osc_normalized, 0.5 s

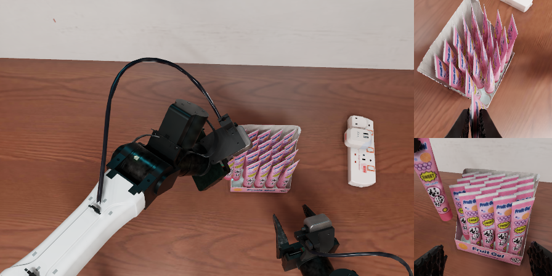R 244 -165 188, 92 32 -22, 33 -95 1, 65. L 349 -30 238, 35 -60 -72, -89 -46 -4, 6. Camera 75 -4 878, 44 2 -90, 4 -100 0

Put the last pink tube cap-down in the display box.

[0.000, 0.000, 0.000, 0.000, 0.000, 0.000, -0.36, 0.009, -0.059, -0.088, -0.001, -0.014, 0.003, 1.00]
